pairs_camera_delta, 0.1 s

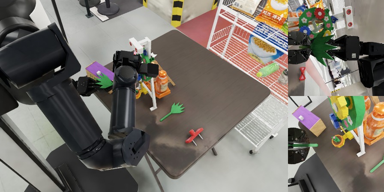R -99 -45 1024, -16 33 93, -3 94 -34, 7. L -138 -51 1013, 98 -5 -18, -2 94 -35, 8. Camera 820, 0 -63 -78

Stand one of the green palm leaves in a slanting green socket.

R: position x=+0 y=+0 z=+0 rotation rx=+0.0 ry=+0.1 rz=+0.1 grip=+13 | L: position x=+0 y=+0 z=+0 grip=-8
